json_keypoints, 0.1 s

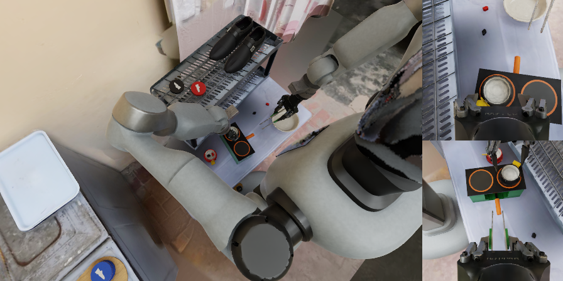R 246 -252 204, 8 30 -95, 96 -27 0, 37. L 339 -65 122, -1 -37 -93, -100 1 1, 77. Camera 88 256 1091, 27 -21 -94, -62 -79 0
{"right": {"points": [236.6, -287.8, 317.7, 219.1, -244.2, 203.7, 273.9, -259.8, 203.5]}, "left": {"points": [340.5, -20.0, 233.3, 290.3, -64.2, 122.6, 387.1, -65.3, 121.5]}}

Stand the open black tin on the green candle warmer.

{"right": {"points": [236.3, -287.8, 317.6, 220.1, -244.3, 203.6, 272.5, -259.4, 203.5]}, "left": {"points": [341.3, -13.6, 247.9, 290.4, -58.0, 137.2, 388.6, -59.3, 136.2]}}
